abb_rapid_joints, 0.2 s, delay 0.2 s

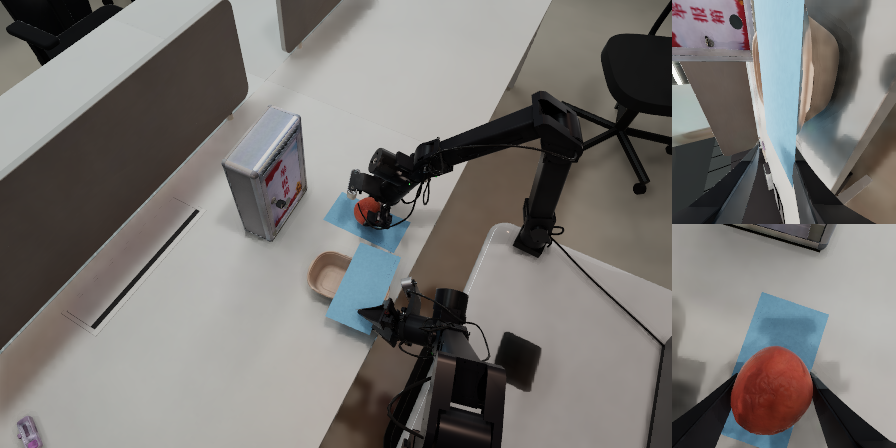R joints 24 100 61 -22 -1 0, 375 -139 41, 41 19 -89, 41 -91 -1, 77. L joints -71 90 32 -9 -65 27, 230 113 64, 90 14 -41, -41 -5 -91, 37. Camera 104 419 956, 30 -44 -85, -83 -56 0
T_ROB_R: MoveAbsJ [23.6,100.5,61.1,-22.1,-0.7,0.2], vmax, fine, tool0;
T_ROB_R: g_MoveTo 76.7;
T_ROB_L: MoveAbsJ [-71.3,90.4,32.1,-8.7,-65.3,26.5], vmax, fine, tool0;
T_ROB_L: g_MoveTo 36.7;

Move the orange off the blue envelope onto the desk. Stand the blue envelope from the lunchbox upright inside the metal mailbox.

T_ROB_R: MoveAbsJ [23.6,99.1,62.7,-24.9,-0.2,0.8], vmax, fine, tool0;
T_ROB_R: g_MoveTo 63.8;
T_ROB_L: MoveAbsJ [-71.1,85.1,35.6,-16.7,-64.5,27.4], vmax, fine, tool0;
T_ROB_L: g_MoveTo 0.0;
